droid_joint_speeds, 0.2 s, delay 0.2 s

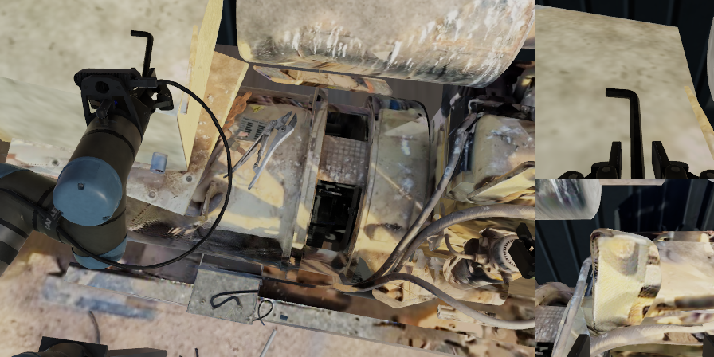R joints -57 -35 -133 -50 64 19, 379 -483 1336, 85 0 -53, 0 -100 1, 88. L joints -105 -79 -109 -24 109 -11, 544 232 1397, 88 9 -47, 11 -99 1, 29. Camera 146 -41 2064, 34 4 -94, 13 -99 0

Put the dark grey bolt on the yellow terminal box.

[0.00, 0.00, 0.00, 0.00, 0.00, 0.00, 0.00, -0.14, 0.06, 0.20, -0.28, 0.12, -0.08, 0.67]
